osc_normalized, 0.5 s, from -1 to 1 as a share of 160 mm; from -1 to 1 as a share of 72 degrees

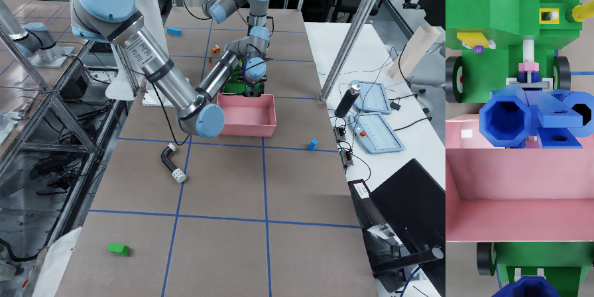R 511 -154 237, 1 68 -73, -100 2 0, 61. L 513 -97 330, 0 1 -100, 100 -2 0, 44. Camera 420 -1132 1012, -3 57 -82, 100 5 0

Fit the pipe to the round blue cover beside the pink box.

[0.003, -0.001, 0.000, 0.000, 0.000, 0.000, -0.37, 0.002, 0.000, -0.005, 0.000, 0.000, 0.000, -0.02]
